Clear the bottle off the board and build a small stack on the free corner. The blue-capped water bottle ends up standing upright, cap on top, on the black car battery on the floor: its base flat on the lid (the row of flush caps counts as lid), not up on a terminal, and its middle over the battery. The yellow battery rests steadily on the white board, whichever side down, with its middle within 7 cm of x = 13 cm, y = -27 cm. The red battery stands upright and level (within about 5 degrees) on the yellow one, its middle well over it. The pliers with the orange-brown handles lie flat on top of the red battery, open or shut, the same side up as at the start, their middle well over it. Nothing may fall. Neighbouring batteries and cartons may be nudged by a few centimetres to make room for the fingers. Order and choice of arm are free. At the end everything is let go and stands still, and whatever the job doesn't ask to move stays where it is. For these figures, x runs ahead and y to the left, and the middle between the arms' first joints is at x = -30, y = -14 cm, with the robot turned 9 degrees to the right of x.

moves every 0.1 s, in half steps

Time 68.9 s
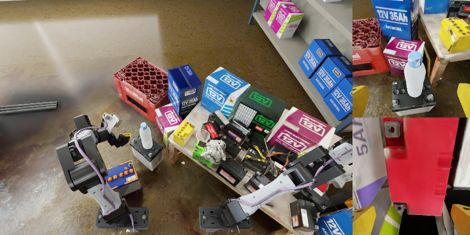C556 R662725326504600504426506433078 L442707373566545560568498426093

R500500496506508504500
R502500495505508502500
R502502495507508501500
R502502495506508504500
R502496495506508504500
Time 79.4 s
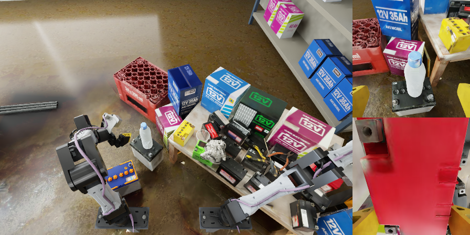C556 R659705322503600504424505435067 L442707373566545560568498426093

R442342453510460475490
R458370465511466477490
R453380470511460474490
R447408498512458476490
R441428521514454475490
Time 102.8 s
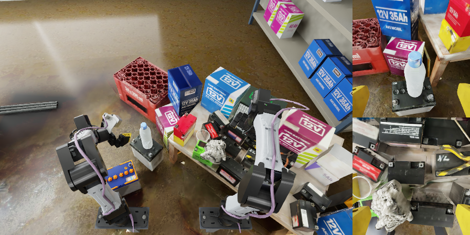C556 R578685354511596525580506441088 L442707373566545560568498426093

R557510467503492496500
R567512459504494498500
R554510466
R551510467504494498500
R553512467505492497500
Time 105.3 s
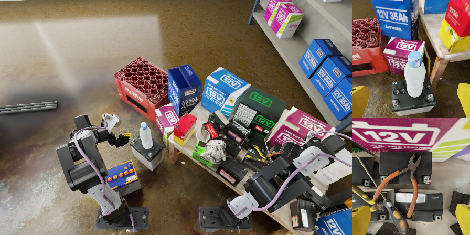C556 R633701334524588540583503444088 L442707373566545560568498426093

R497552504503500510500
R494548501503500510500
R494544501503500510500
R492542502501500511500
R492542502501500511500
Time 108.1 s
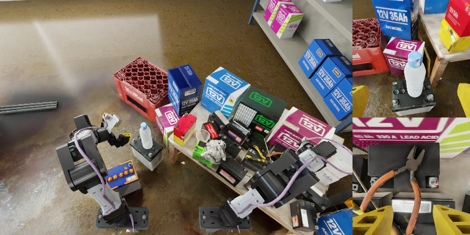C556 R633715335522589541582506443037 L442707373566545560568498426093

R514536502495508491491
R515530503495506491500
R514524506498502492500
R510514506498500492500
R507512505499500494500
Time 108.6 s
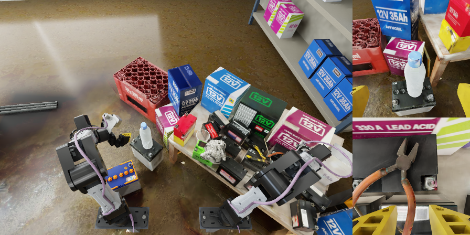C556 R635720335525589539580504440033 L442707373566545560568498426093

R507512505
R505516504
R502520504
R502518504
R502512504
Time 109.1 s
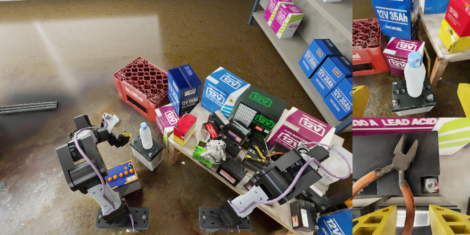C556 R635723335525588539580504440033 L442707373566545560568498426093

R504506503
R502502504
hold
hold
hold
hold
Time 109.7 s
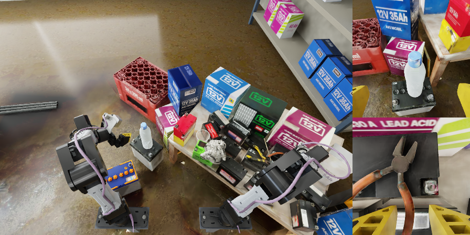C556 R636724335526588540580503440033 L442707373566545560568498426093

hold
hold
hold
hold
hold
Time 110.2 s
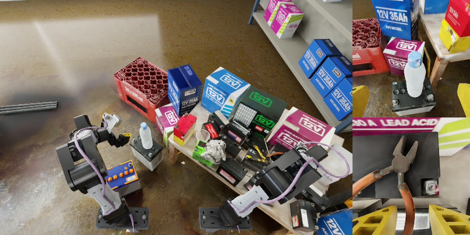C556 R635724335527588538580502440033 L442707373566545560568498426093

hold
hold
R500500500501500502468
R500500500504502503468
R500500500504502503488
R500500500503502501492
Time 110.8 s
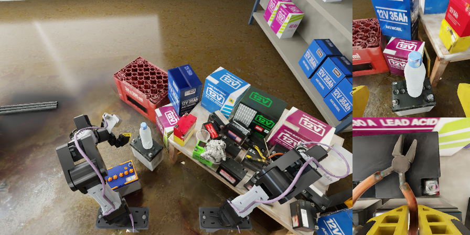C556 R635724335527588538580502440009 L442707373566545560568498426093

R500500500503500501492
R500500500503500501492
R500486500505500497492
R503472501506500495492
R499454498511500490492
R496434497512500485492
R492404488511500486492
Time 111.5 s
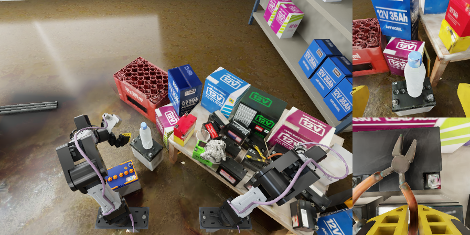C556 R634722334528588539580501440009 L442707373566545560568498426093

R495378487512500487492
R479360472509494491492
R465350462506490495492
R432360472504484495492
R402378492504480498492
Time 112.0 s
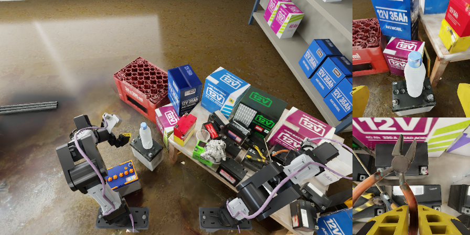C556 R628700329532585542581499441009 L442707373566545560568498426093

R389420516501480502492
R393450532502480504492
R406468536501486502492
R440478519
R442480518500500500492
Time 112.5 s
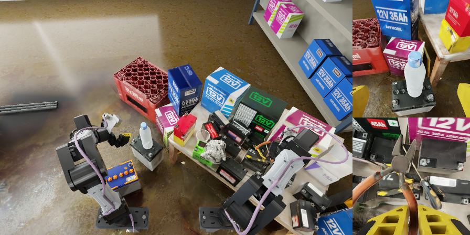C556 R608694336523586544588500453009 L442707373566545560568498426093

R440478524502500499492
R429476532503498496492
R445476524
R449476519505502497492
R446478523505502497492
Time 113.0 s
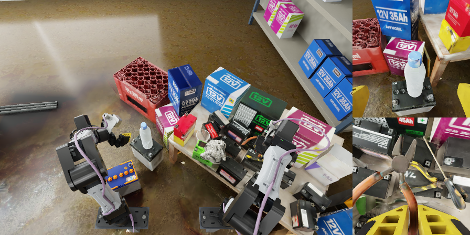C556 R596694342521587544591500458009 L442707373566545560568498426093

R434478529505500497492
R449476524
R453476522505504497492
R447476525505504497492
R436474533505500497492
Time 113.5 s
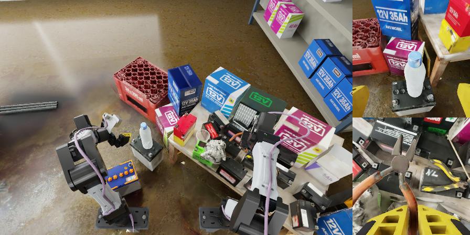C556 R581694348518588544593499463009 L442707373566545560568498426093

R453472526508502498492
R459472530508504498492
R453470535508504498492
R439468544507500496492
R455466539510500497492
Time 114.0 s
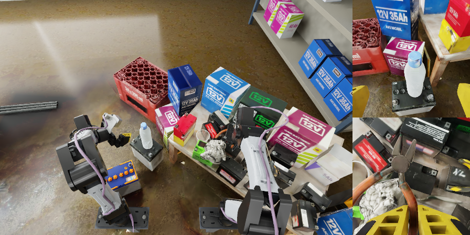C556 R567695354514589543595500469009 L442707373566545560568498426093

R458466537510504497492
R453466540510504497492
R440468546510502497492
R452468538511502499492
R456468536511502499492
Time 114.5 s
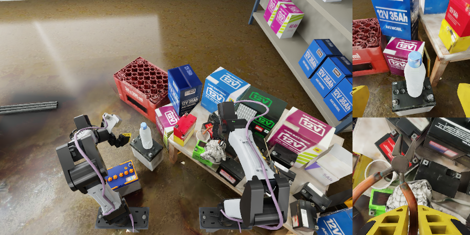C556 R554695359512590542596499473009 L442707373566545560568498426093

R451466541511502499492
R438466550511500499492
R450468539512500501492
R454470537510502502492
R448470540511502499492
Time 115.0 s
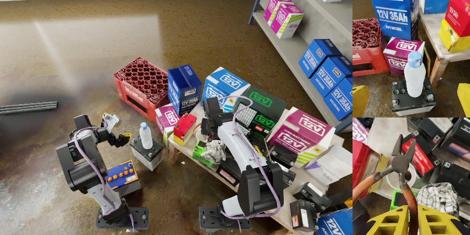C556 R542696364510590542597500476009 L442707373566545560568498426093

R433468550511500499492
R446470539511500499492
R451476536510500502492
R454480537509500500492
R448482542509500500492
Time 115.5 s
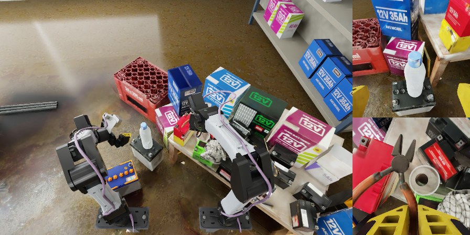C556 R530697370509590542598500481009 L442707373566545560568498426093

R448482540509498500492
R466488531510500502492
R484492526512504501492
R491494527512504501492
R492498524512504501492
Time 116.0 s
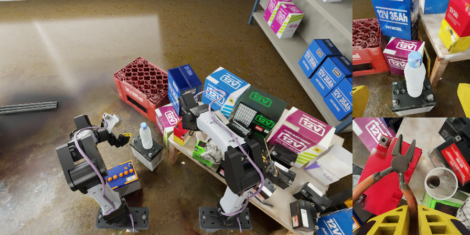C556 R523700373507590542598500482009 L442707373566545560568498426093

R493500522511502499492
R496500518511502499492
R497500515508502498492
R497500515508502498492
R497502515508504498492
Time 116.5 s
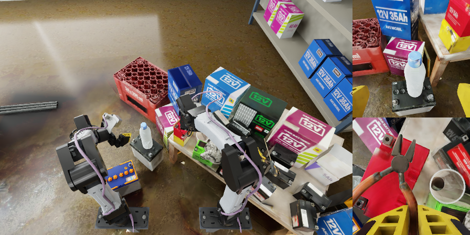C556 R521703374507590543599501483009 L442707373566545560568498426094

R498498514508504498492
R503492514508504498492
R505486513509502500492
R505484513509502500492
R506484512508502498492
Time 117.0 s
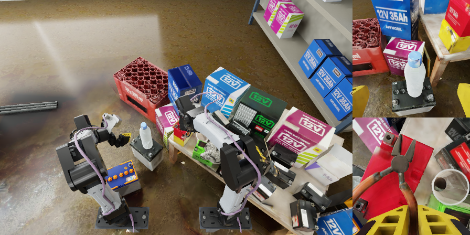C556 R520705375507590543598501483009 L442707373566545560568498426094

R506482512508502498492
R505482511508502498492
R506482512508502498492
R506482512508502498492
R505482511508502498492
R505482511508502498492
R506482512508502498492
R506482512508502498492
R505492515511504499492
R506498517513504498492
R507502519513504498492
R506498520513504498492
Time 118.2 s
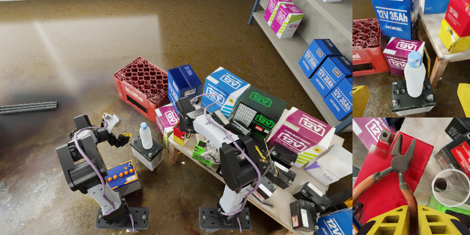C556 R521707375507590544598501482009 L442707373566545560568498426094

R505496522513504498492
R506498520511504499492
R506502517508504498492
R505500515508502498492
R506500512506502499492
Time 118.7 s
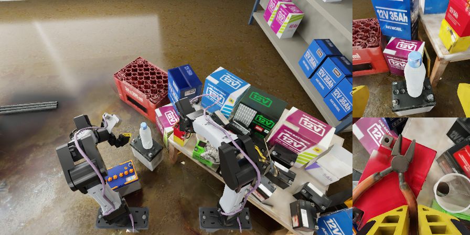C556 R520708376507588547598502482009 L442707373566545560568498426094

R506500508
R507500505
R509500504
R508500503
R508500503
R508500503
R508500503
R508500503
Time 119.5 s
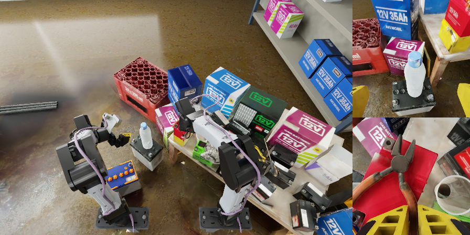C556 R520708377507587548598502482009 L442707373566545560568498426094

R508500503
R507500501
R506500499
R504500500
R504500500
R504500500
R504500500
R504500500
R504500498
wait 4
R504500498501500497524
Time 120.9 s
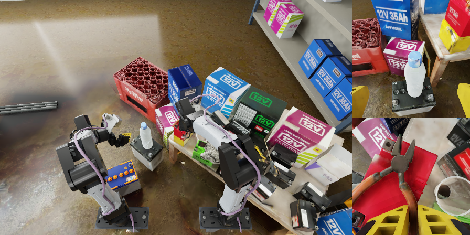C556 R520708377507587549598502482011 L442707373566545560568498426094

R504500498499500498524
R502500499499500498519
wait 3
R497498499
R497494499501500502500
R497482499504500503500
R498468501507500505500
R498446501513500507500
R498422501519500511500
R500392491513500509500
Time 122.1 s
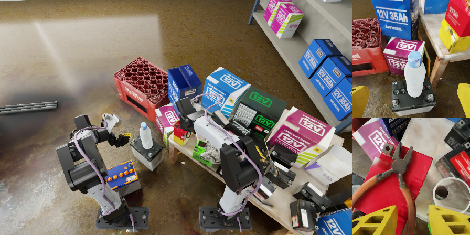C556 R521704377508586551598503481032 L442707373566545560568498426094

R504374482506500504500
R514372457496500500500
R524378432491500496500
R525416431489500496500
R517448449492500497500
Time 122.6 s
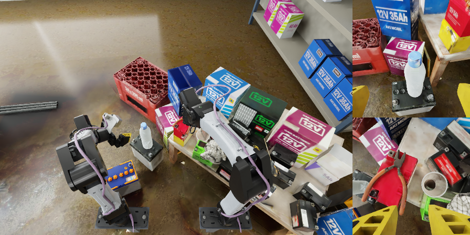C556 R524686371509587549598501481032 L442707373566545560568498426094

R506472472
R500478487
R497476495
R495472498507500505500
R494472501507500505500
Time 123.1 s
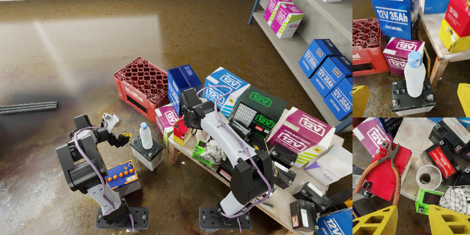C556 R525687368510589545598498481032 L442707373566545560568498426094

R494472501507500505500
R494472501507500505500
R494472501507500505500
R494472501507500505500
R494472501507500505500
R494474501507500505500
R497482499505502504500
R497492499
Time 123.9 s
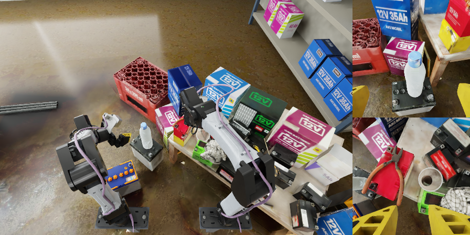C556 R525683368509587548598501481032 L442707373566545560568498426094

hold
hold
hold
hold
hold
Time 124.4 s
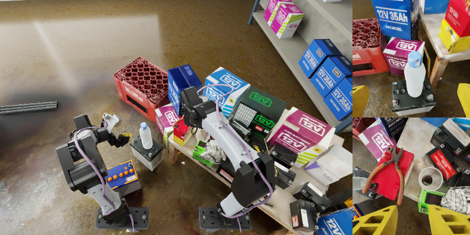C556 R525683368509587548598501480032 L442707373566545560568498426094

hold
hold
hold
hold
hold
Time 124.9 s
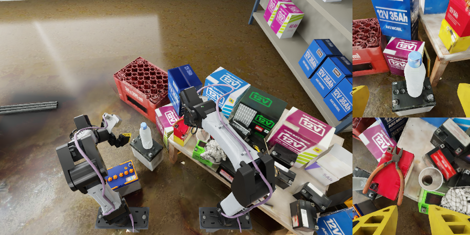C556 R525683368509587548598501480032 L442707373566545560568498426094

hold
hold
hold
hold
hold
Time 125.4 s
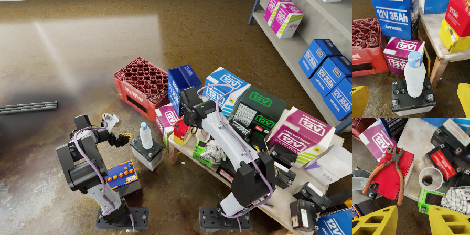C556 R525683368509587548598501480032 L442707373566545560568498426094

done
